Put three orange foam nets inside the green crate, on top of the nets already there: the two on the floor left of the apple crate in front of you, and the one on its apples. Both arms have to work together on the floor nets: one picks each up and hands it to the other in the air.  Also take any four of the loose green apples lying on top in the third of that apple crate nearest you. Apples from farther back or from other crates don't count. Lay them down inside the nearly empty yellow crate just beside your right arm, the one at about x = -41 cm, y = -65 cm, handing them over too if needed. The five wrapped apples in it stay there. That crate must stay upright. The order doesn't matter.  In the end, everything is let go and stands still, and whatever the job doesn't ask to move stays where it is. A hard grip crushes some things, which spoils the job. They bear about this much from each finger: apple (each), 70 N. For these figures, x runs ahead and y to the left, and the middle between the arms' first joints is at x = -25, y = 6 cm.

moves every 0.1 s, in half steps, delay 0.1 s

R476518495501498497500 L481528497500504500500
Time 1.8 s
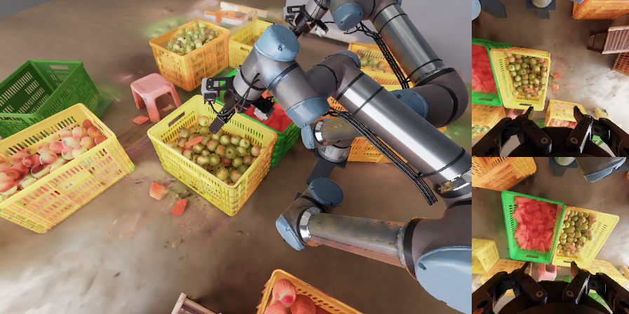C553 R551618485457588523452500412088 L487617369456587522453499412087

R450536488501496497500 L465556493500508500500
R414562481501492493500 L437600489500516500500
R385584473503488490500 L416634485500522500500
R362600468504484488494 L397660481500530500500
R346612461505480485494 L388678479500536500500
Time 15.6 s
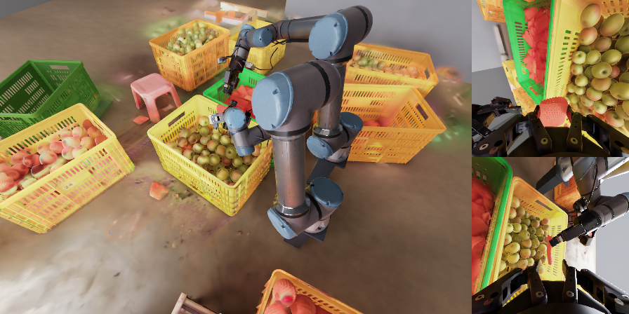C553 R489672479466571438466429438053 L490688461486561578466571438060

hold
R491522484
R482544466
R474560452
R468570442
R467572440
R467570440
R468564444498500501493
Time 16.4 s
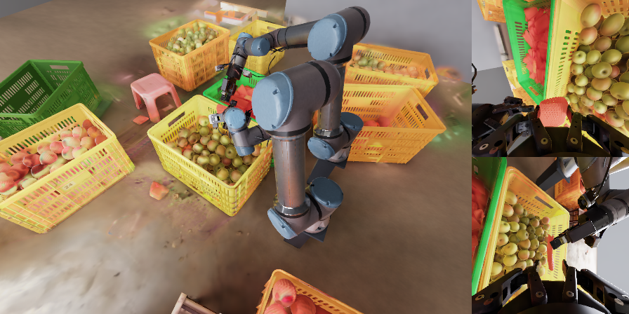C553 R485680472466571438466429438053 L490688461485561578466571438060

R473560449498500501493
R480544461498500501460
R487532473500500500460
R491520484499500498460
R494512491499500498460
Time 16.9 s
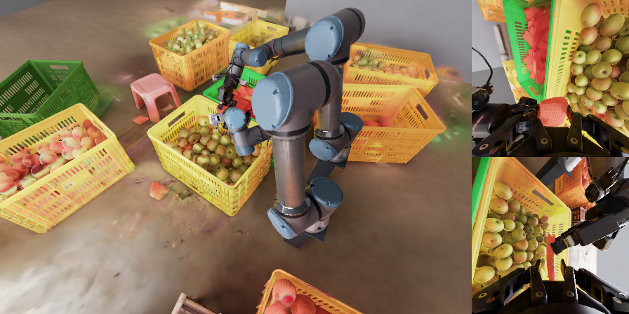C553 R482688466466571438466429438042 L490688461485561578466571438060

R498506494499500498462
R498504496500500500477
R498504496500500500483
R499502498500500500483
R499502498500500500483
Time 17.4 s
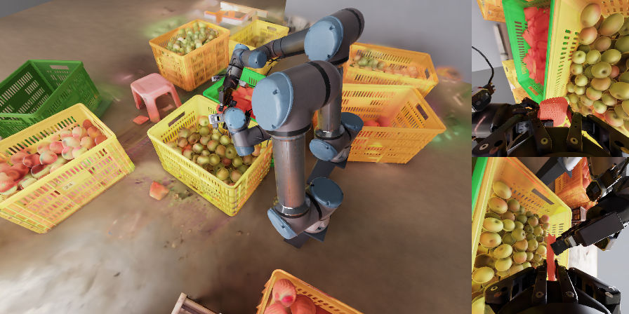C553 R481689465466571438466429438017 L490688461485561578467571438060

hold
hold
L502496499500502500527
L503494497500502500527
L503494497500502500527
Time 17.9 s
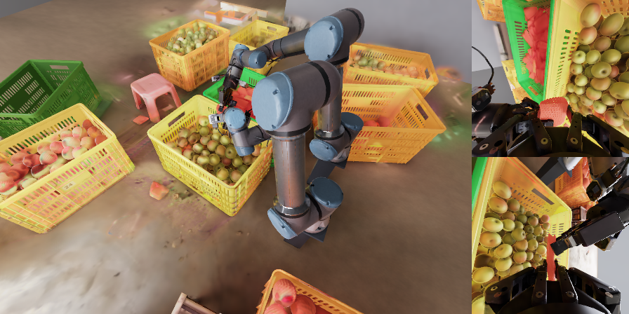C553 R481689465466571438466429438017 L489688461485561578467571438060

L504494498500502500527
R525500520 L507478475500500500526
R550500542 L508466451500500500511
R589500574500502500490 L495450414499502503500
R616496599 L480440383
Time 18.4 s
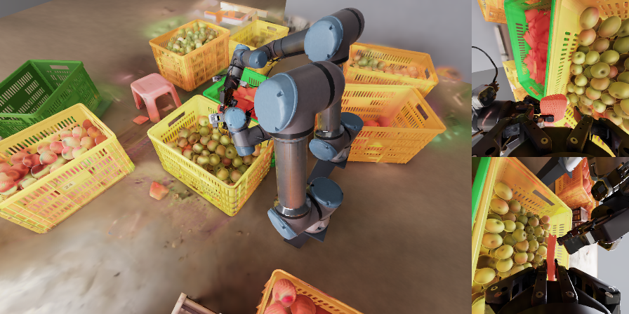C553 R483689467466571438465429438017 L490686458486561578466571438087

R642496619500506500490 L445456365500510506495
R657496630500506500490 L411474355500516511495
R666504635500508500490 L383496356500524515491
R671512638500510500490 L364510357501528519491
R669536634500510500490 L353518361502532521491
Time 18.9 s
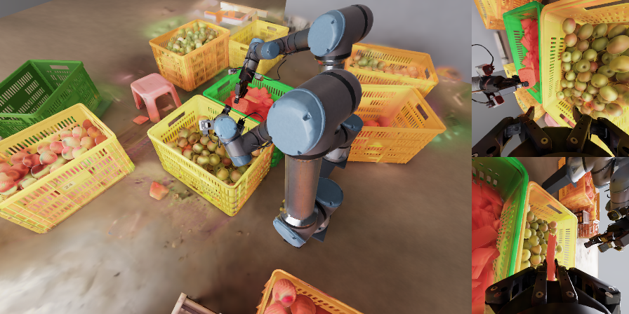C553 R504690484465571439464429439017 L481680439488561578459569440083

R668556630500512500490 L346524362503536523493
R658588617500512500490 L343528363504538524492
R649616605500512500490 L341530364502538525493
R632646586500510500490 L340536367502540525492
R617668569500510500490 L339540369502540527493
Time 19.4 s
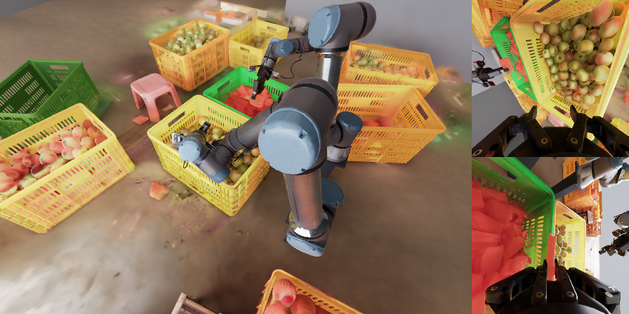C553 R528699503461571441460429442017 L458684419496559580441563450074

R596680549500508500490 L338548374503544529492
R577684535500508500490 L338556378503546529493
R557668522 L336570385503550533491
R542650513 L338580393503552533492
R526630506 L339596408503558538490
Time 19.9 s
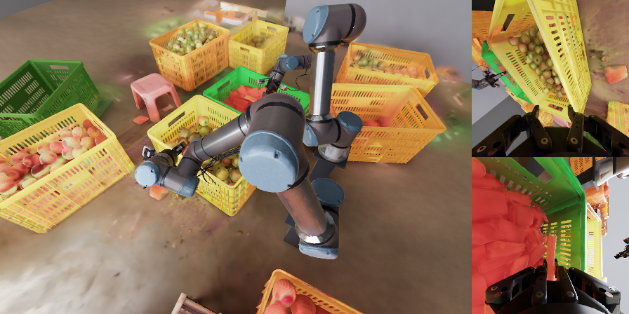C553 R541725511459571443458429443017 L433691401506559581422553467065

R519616503 L342610420503562540491
R512600502 L350628440502564542489
R507588501 L358642459502566542490
R504564500 L373660481502566542488
R502542499 L386672501502566542490
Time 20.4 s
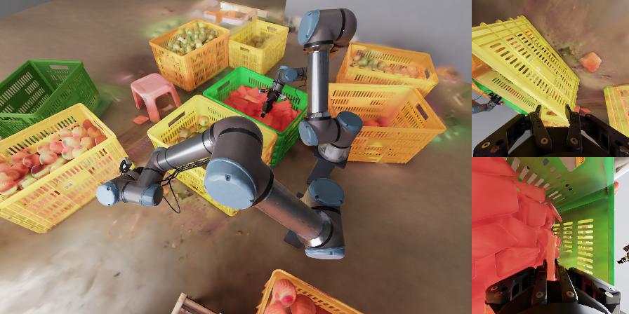C553 R544743511458571443457429444017 L409708390518561577406535495054

R503522501501500502519 L406684519503562540489
R503510503501500502519 L421694530502558536491
R512484513501500502519 L444700542502552532491
R519464525500500500519 L457704548501546530492
R524424533500500500518 L472706553502540525492
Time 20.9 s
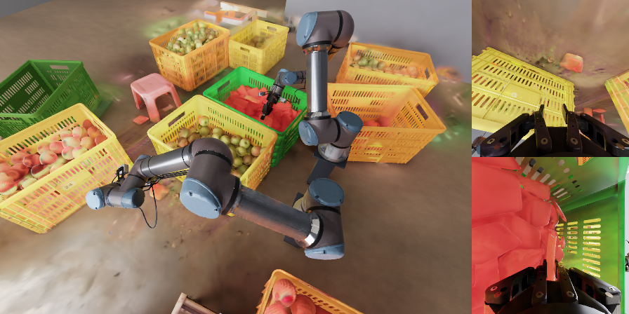C553 R544746511458571443457429444026 L395734392529565571404515526042

R528390543 L482708557501536523493
R520352528 L493700557501532519493
R512322513 L499692556500528517494
R500304496 L505668550499522513494
R492294481 L507646543500518511495
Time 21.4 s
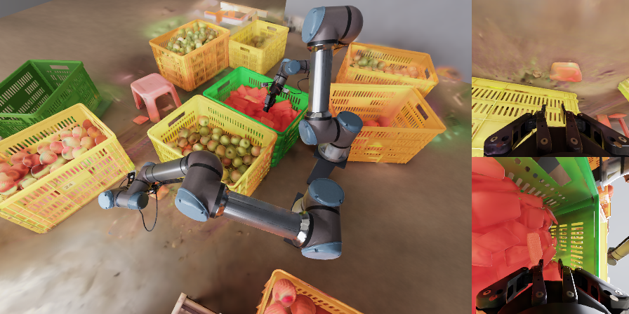C553 R547729515458571443457429444036 L392764401534568565410504543034

R488304477 L506604530499512507500
R485316474 L506568519500508504500
R488366481 L505540511
R493410488 L502522506
R495448493 L503512503
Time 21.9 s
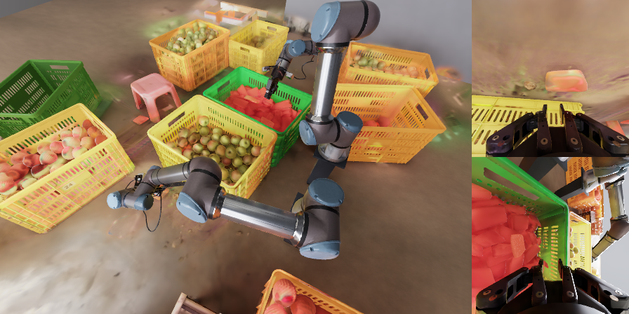C553 R546702512458571443457429444036 L392778405535569563412500548030

R497472499 L503508501
R498484501 L503506501
R499492503 L503504501
hold
hold
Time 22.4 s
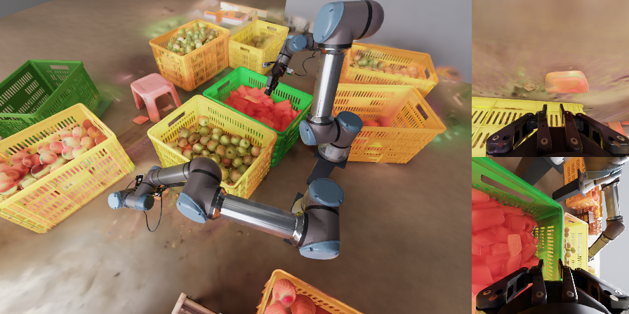C553 R545697511458571443457429443036 L392779405535569563413500549030

hold
R500504500
R500504500
R500504500
R501504497
R501504497
L498496501
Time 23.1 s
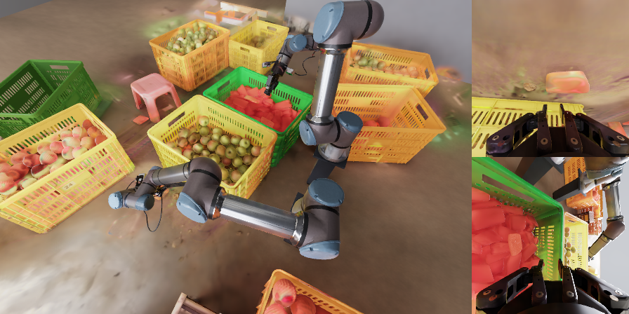C553 R545697512458571443457430443036 L393780405535569563413500549030

L498496501
L498496501
hold
hold
hold
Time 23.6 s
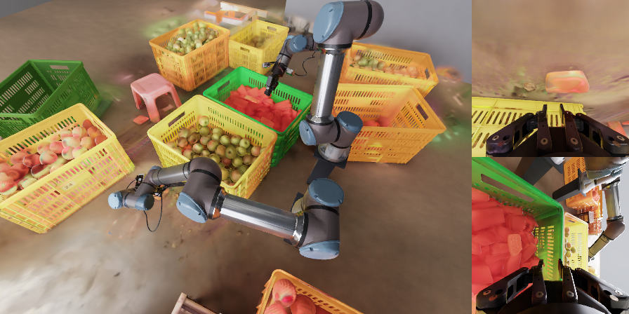C553 R545698511458571443457429443036 L393779405535569563413500549030

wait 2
L500522515500500500506
L499544530500502500506
L503562544500502500510
L509576553500502500510
L513574553500502500506
L519570551
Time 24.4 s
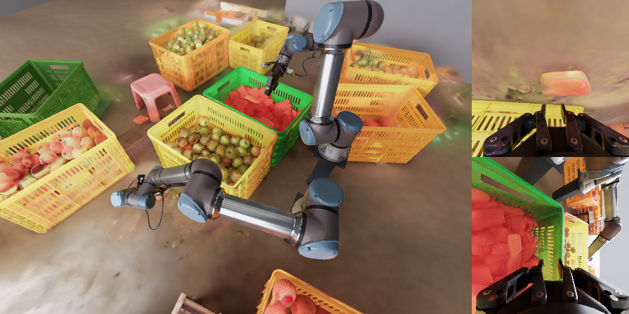C553 R545698511458571443457429444036 L393786411535569563413500549039

L520558544
L519548536
L515536526
L513528521
L510520513
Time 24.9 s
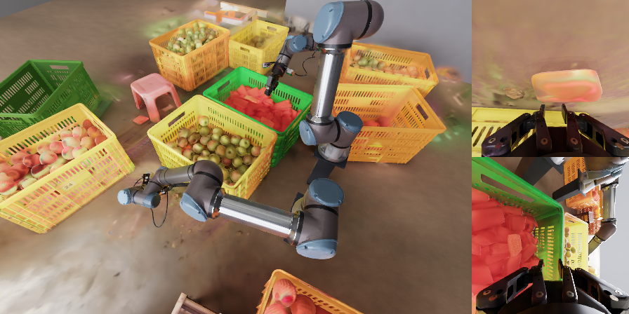C553 R545698511458571443457429444036 L395792416536569562413500550040

L507516508
L502512488
L498510473
L491508447
L486506424498500501500
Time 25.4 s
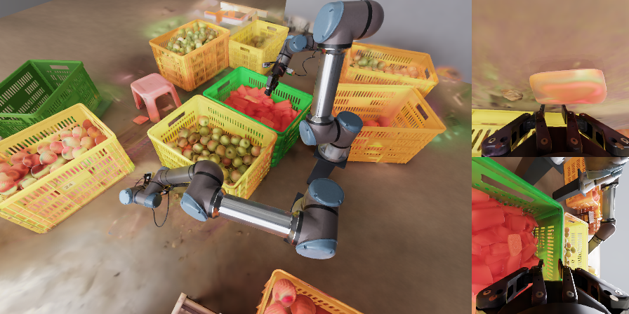C553 R545697511458571443457429443036 L395794416536569563413500550040

L481508406493500503500
L479508396488500507500
L476504389482500509500
L475502385479500513500
L474502383477500514500
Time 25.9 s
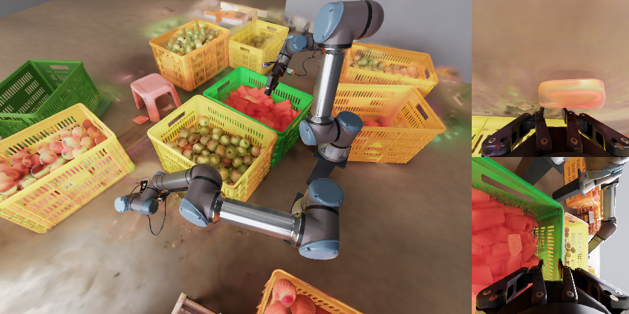C553 R545697511458571443457429443036 L392795403534573559413500550040

L474500383479500513500
L477476406475490512505
L481452426473482513505
L478436451470472512511
L474428468469466513511
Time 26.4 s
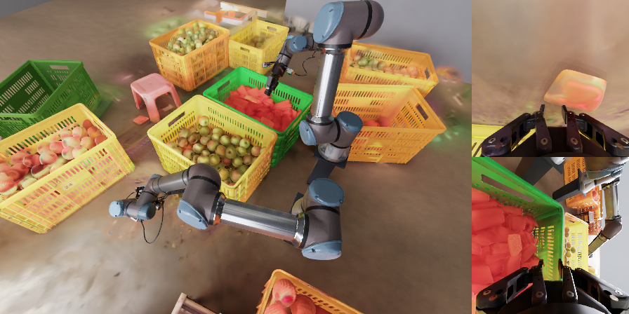C553 R545697511458571443457429443036 L389792388527582551412500547042

L468438479466456507515
L464448487465448504513
L458462487461438501515
L454472488459430500513
L452478487458424498514
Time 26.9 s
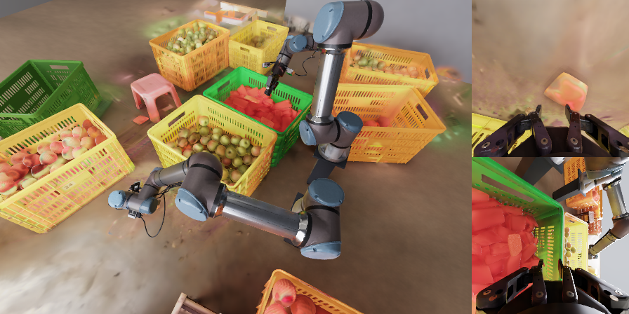C553 R545697511458571443457429443036 L383783384512592538402505521058

L450482488456422498512
L450484488455420497514
L450484488454418497512
L447484487456422498514
L447484487458424498512
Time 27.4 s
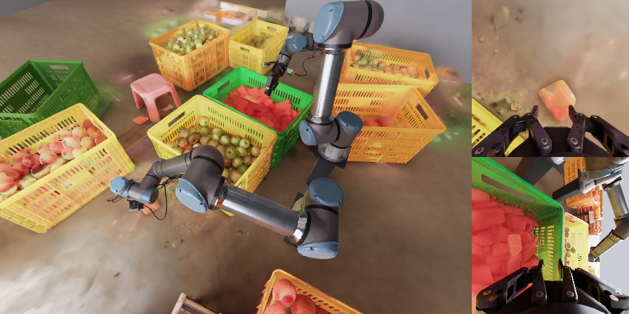C553 R545697511458571443457429443036 L377781382503598521402507483072

L449484486462434498514
L453490487467442498512
L468494489476458499508
L478498494485474500506
L490502496491486499500
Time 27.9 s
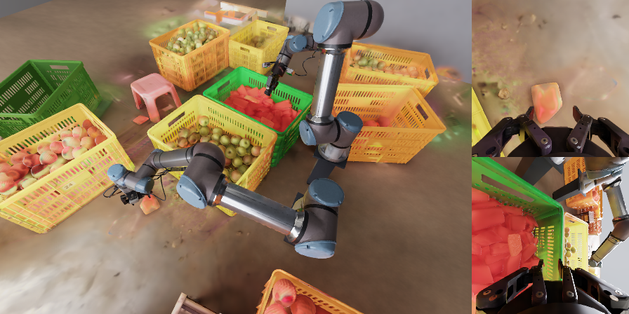C553 R545697511458571443457429443036 L369778380500600503413501451086

L497504497496494500500
L499506498
L502506499
L502506499
L503504501
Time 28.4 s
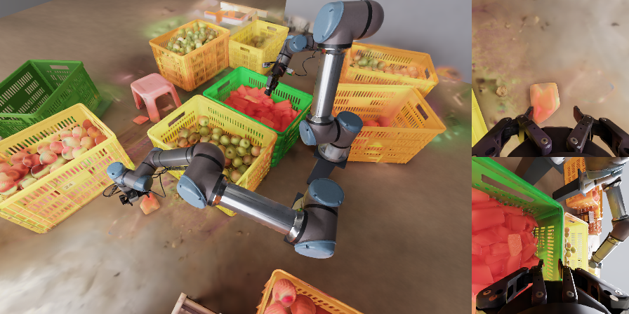C553 R545697511458571443457429443036 L368778380500600500415500447087

hold
hold
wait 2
R484492492 L517514489503494497500
R467484483 L535528479504488494500
R446474473 L554544467509480490500
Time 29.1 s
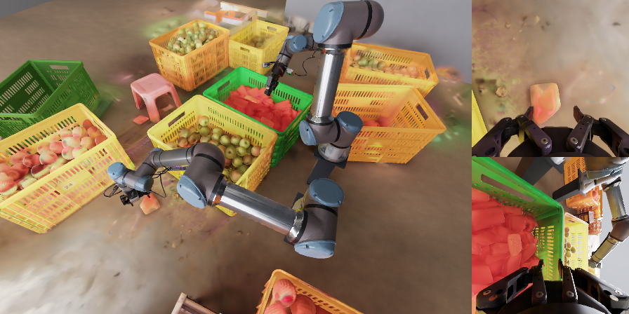C553 R545697511458571443457429443036 L369779380500600500415500447087

R431464463500496500500 L566552456512472487500
R413456456500496500506 L558558461512472487500
R402450449500494500506 L547564468510474487500
R392446442500492500508 L530560479510480487500
R387444440500492500508 L520562485510488487500
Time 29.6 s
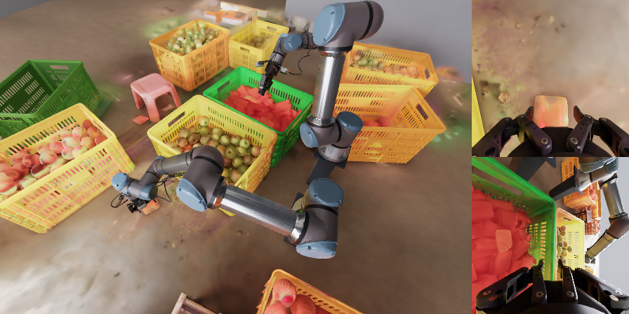C553 R534692506459571442458429443037 L377787375506600505423508437087

R382442438500490500507 L512558493508492488500
R381440436500490500500 L505548496507496491500
R379440437500490500506 L507538501506498493500
R378440435500490500505 L509528505
R378440435500490500506 L509520507501500502500
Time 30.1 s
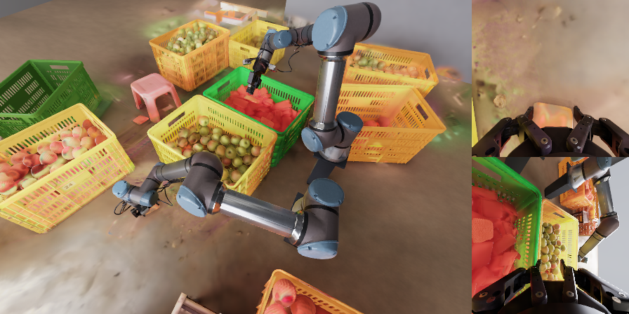C553 R517684496462571440461429441045 L380795374512599510426515435087

R380442434500490500505 L510516509496500506500
R383442435500492500506 L509516507490500513500
R386444437500492500500 L507514508485500517500
R394448442500494500505 L500508506484500519500
R401452448 L500508504482498520500
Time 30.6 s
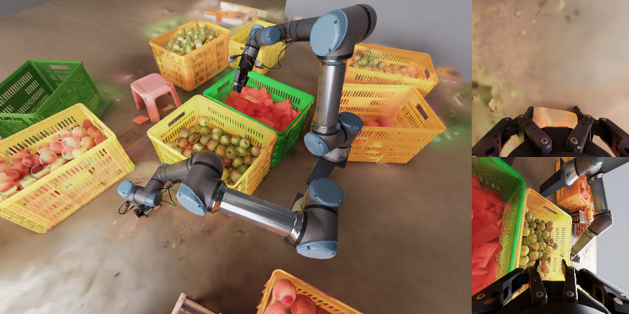C553 R497674486465571439464429439052 L382799375507600506425509434087

R415460455500496500500 L499504503487498516500
R426466461 L498500501491498510500
R447476472 L498498501494500507500
R466484481 L496496502
R481492490 L496496502499500503486
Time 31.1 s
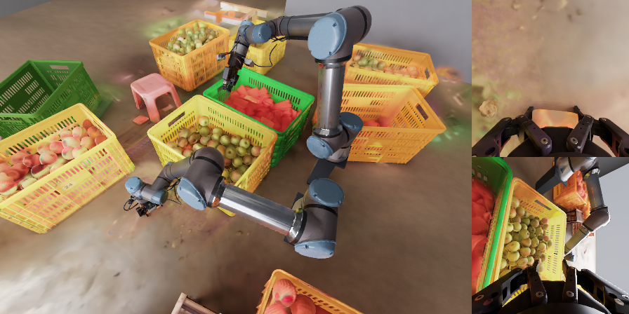C553 R487669480466571438465429439054 L382800375501600501425501434087

R490496496 L496498502500500500486
R495500498 L496496502500500500486
L496496502
L500480500500500500491
R503502503 L500460500500500500491
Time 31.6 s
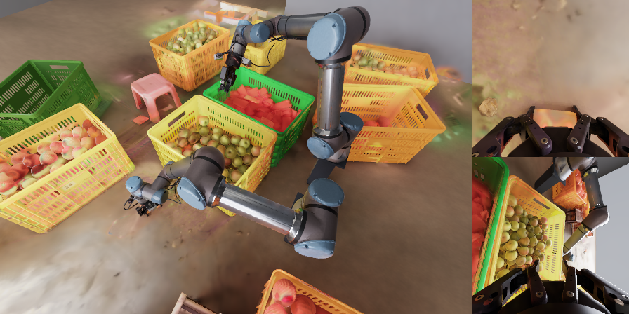C553 R485668479466571438465429439054 L382800375500600500425500434083

R503502503 L500422500500500500483
R503502503 L499388498500500500483
R503502503 L499352498500500500460
L499322498500500500460
L499304498500500500460
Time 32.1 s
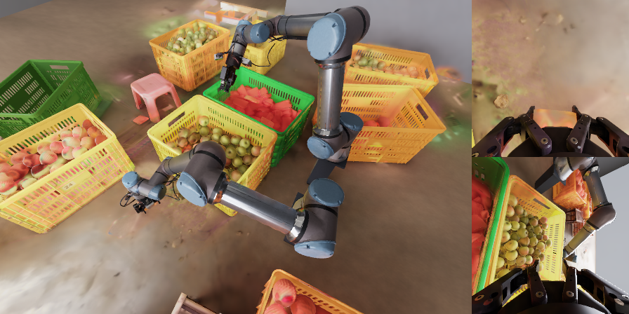C553 R485668480466571438465429438054 L381788376500600500425500434083

L501292497
L501302497
L501314497
L501364497
L501410497
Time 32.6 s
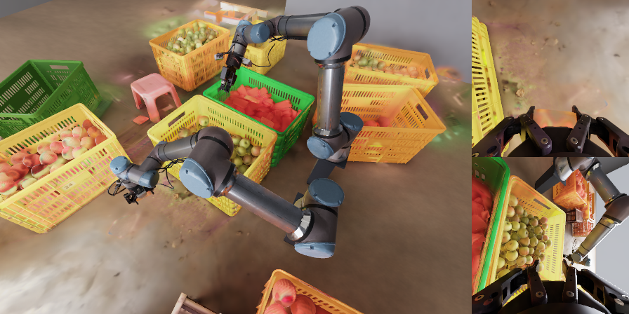C553 R485668480466571438465429439054 L381759376500600500425500434083

L501450497
L501474497
L501490497
hold
L499506498
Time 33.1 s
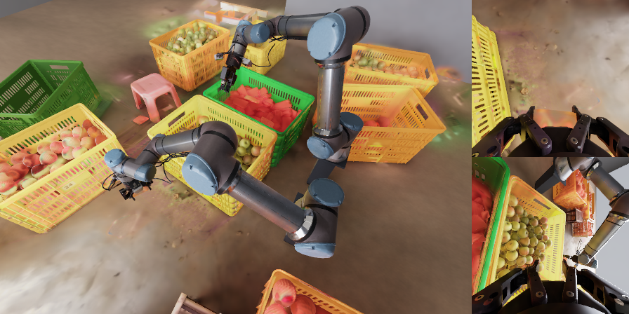C553 R485668480466571438465429439054 L381749376500600500425500434083

L499510498
L500510500
L500508500
L500508500
L500506500
hold
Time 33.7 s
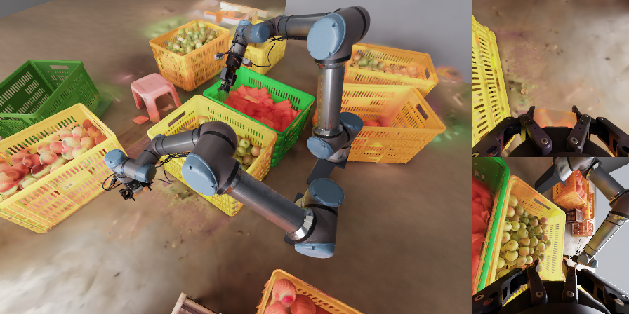C553 R485668480466571438465429439054 L381750375500600500425500434083

hold
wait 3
L512460502504498498490
L522422502505498496490
L538370504509496494490
L551332507511494491490
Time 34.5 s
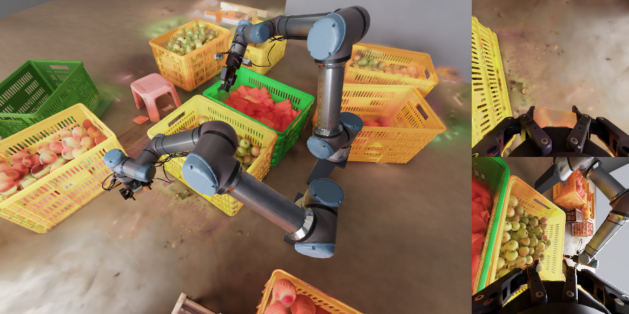C553 R485668480466571438465429439054 L382747375501600501425501433082

L569308515516490487490
L582296525519488484490
L601300541523486482490
L615306554526486479490
L632324576530484477490
